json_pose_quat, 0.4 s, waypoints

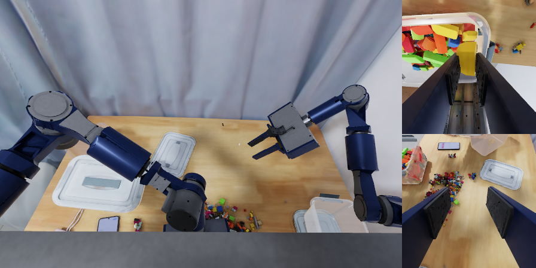R 479 -185 288, -10 70 -70, 99 14 0, 45. L 153 1 180, -42 -4 -91, 10 -99 0, 18. Base. Camera 119 2 824, 62 -1 -78, 0 -100 1
{"right": {"position": [0.479, -0.185, 0.288], "rotation": [0.290, -0.606, -0.696, -0.253], "gripper": 0.045}, "left": {"position": [0.153, 0.001, 0.180], "rotation": [0.012, 0.976, 0.050, -0.214], "gripper": 0.018}, "base": [0.000, 0.000, 0.000]}

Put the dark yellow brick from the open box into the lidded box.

{"right": {"position": [0.480, -0.185, 0.288], "rotation": [0.293, -0.607, -0.696, -0.250]}, "left": {"position": [0.223, 0.042, 0.226], "rotation": [-0.014, 0.988, -0.084, -0.130], "gripper": 0.004}, "base": [0.000, 0.000, -0.001]}
